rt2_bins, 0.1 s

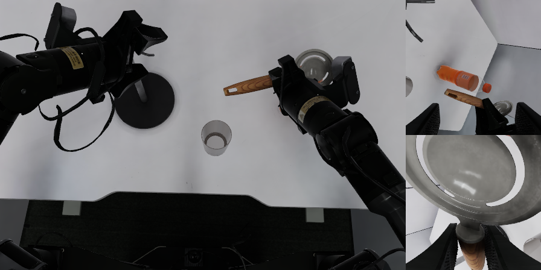R 333 -159 288, 70 28 -66, -55 -37 -75, 22. L 322 62 401, 50 -61 -61, 40 -46 79, 66. Camera 28 -30 971, 28 1 -96, 2 -100 0

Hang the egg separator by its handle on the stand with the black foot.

0 128 125 130 134 128 124 255 129 121 126 124 135 130 92
